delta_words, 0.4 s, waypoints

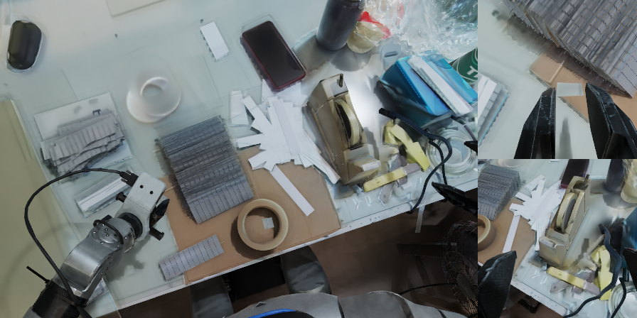R 332 602 114, -62 57 54, 69 8 72, 82. L -153 770 78, 30 82 49, 86 -1 -50, 20. Camera 837, 0 98 20, 100 0 0

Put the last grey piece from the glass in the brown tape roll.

R right 0 L right 118 up 13 near 18 tipnear 1 cw 27 tipleft 2 close 5
